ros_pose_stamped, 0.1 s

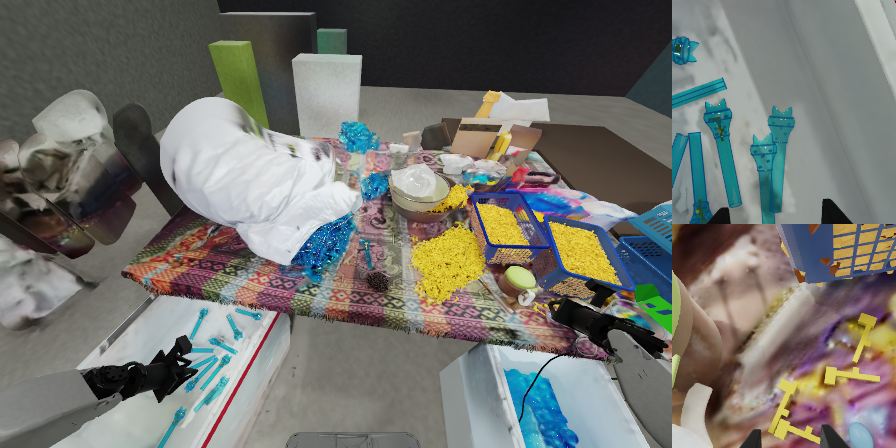R 443 -580 73, 67 -23 -70, -45 -88 -14, 22. L 314 486 -52, 35 -32 -88, -67 -75 1, 35. Base. Camera 161 59 715, 69 0 -72, 0 -100 0
right_pose: {position: {x: 0.4428, y: -0.5798, z: 0.0732}, orientation: {x: 0.890, y: -0.242, z: 0.385, w: 0.025}}
right_gripper: {position: 0.0222}
left_pose: {position: {x: 0.3142, y: 0.4859, z: -0.0517}, orientation: {x: 0.907, y: -0.344, z: 0.225, w: 0.090}}
left_gripper: {position: 0.0345}
base: {forward: 0.0000, left: 0.0000, turn_left: 0.000}

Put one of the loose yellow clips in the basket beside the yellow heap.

right_pose: {position: {x: 0.4519, y: -0.5755, z: 0.0609}, orientation: {x: 0.881, y: -0.267, z: 0.391, w: 0.015}}
right_gripper: {position: 0.0217}
left_pose: {position: {x: 0.3186, y: 0.4868, z: -0.0353}, orientation: {x: 0.908, y: -0.344, z: 0.225, w: 0.087}}
left_gripper: {position: 0.0355}
